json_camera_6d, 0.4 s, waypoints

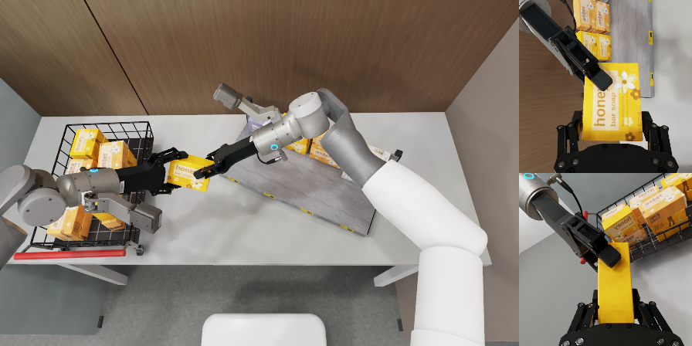R -127 -10 696, -88 39 28, 4 -53 85, 34. L -173 -6 692, 70 -18 69, -29 82 49, 70. Camera 879, -3 -45 -89
{"right": {"position": [-0.127, -0.010, 0.696], "rotation": [-0.475, -0.755, -0.452, 0.039, -0.531, 0.847], "gripper": 0.034}, "left": {"position": [-0.173, -0.006, 0.692], "rotation": [0.657, 0.543, -0.524, -0.285, 0.821, 0.494], "gripper": 0.070}}

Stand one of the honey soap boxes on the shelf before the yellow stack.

{"right": {"position": [-0.107, -0.013, 0.712], "rotation": [-0.495, -0.741, -0.454, 0.085, -0.562, 0.823], "gripper": 0.000}, "left": {"position": [-0.202, 0.000, 0.669], "rotation": [0.676, 0.512, -0.530, -0.255, 0.837, 0.484], "gripper": 0.072}}
